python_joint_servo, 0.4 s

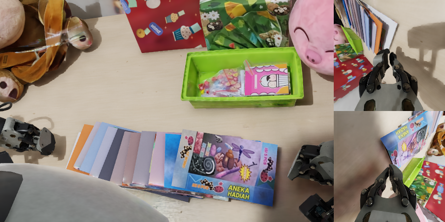R joints -84 -20 67 -103 -148 -18 -51, 329 -242 46, 14 70 -70, 33 64 70, 0. L joints 69 -30 -62 -82 157 -5 70, 360 307 49, 6 -70 -71, -25 68 -69, 0. Camera 4 -212 741, 53 28 -80, 16 -96 -24
right.servo_j([-1.459, -0.352, 1.168, -1.794, -2.582, -0.317, -0.891])
right.gripper.move(0.000)
left.servo_j([1.207, -0.527, -1.075, -1.424, 2.744, -0.084, 1.214])
left.gripper.move(0.000)

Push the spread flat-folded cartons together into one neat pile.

right.servo_j([-1.309, -0.424, 1.044, -1.739, -2.821, -0.254, -1.003])
right.gripper.move(0.001)
left.servo_j([1.064, -0.537, -0.888, -1.399, 2.881, 0.037, 1.197])
